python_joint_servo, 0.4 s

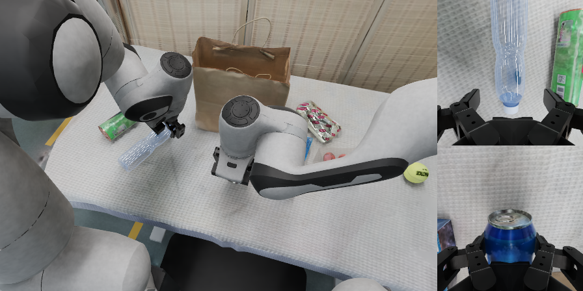R joints 139 -48 -101 -140 -79 127 -129, 374 55 91, 17 -1 -98, 4 100 0, 58. L joints 7 6 1 -149 50 158 121, 455 323 98, 14 31 -94, 39 86 34, 85. Camera -15 6 811, 52 15 -84, 28 -96 1
right.servo_j([2.422, -0.836, -1.769, -2.442, -1.374, 2.218, -2.250])
right.gripper.move(0.058)
left.servo_j([0.118, 0.104, 0.019, -2.596, 0.873, 2.758, 2.109])
left.gripper.move(0.085)

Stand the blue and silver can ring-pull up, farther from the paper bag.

right.servo_j([2.366, -0.851, -1.738, -2.453, -1.338, 2.219, -2.267])
